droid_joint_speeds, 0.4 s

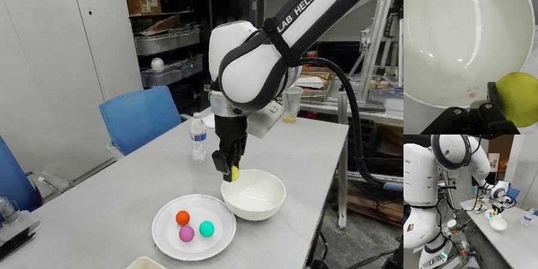R joints -5 21 1 -117 0 139 -4, 594 -36 153, 0 2 -100, 0 100 2, 36. Camera 361 412 519, 51 -73 -45, -84 -55 -7

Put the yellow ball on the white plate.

[0.12, 0.24, 0.01, 0.30, -0.01, -0.06, 0.14, 0.80]
